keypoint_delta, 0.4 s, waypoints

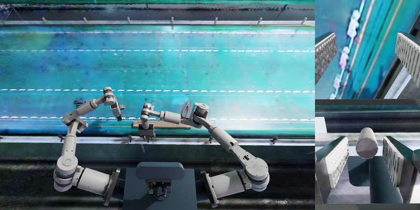R -82 1197 392, 0 100 -1, 100 0 -2, 38. L -282 1129 531, 0 100 1, 32 1 -95, 62. Camera 1233, -1 88 48, 100 1 0

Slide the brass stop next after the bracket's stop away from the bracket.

R502499504510500501488500501 L499500500503499496501500505
